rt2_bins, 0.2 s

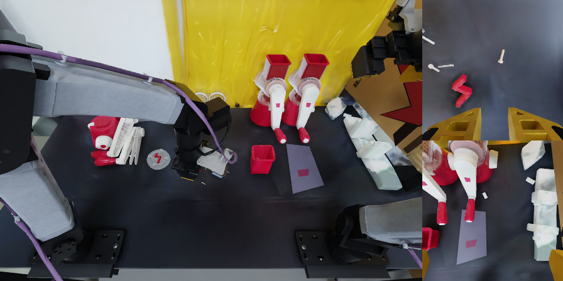R 276 -360 298, 43 -1 -90, -3 -100 0, 93. L 186 51 47, -1 1 -100, -96 27 1, 17. Camera -88 1 526, 63 -1 -78, 0 -100 1

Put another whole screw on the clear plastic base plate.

0 128 128 128 128 128 128 0 123 118 126 129 128 118 206
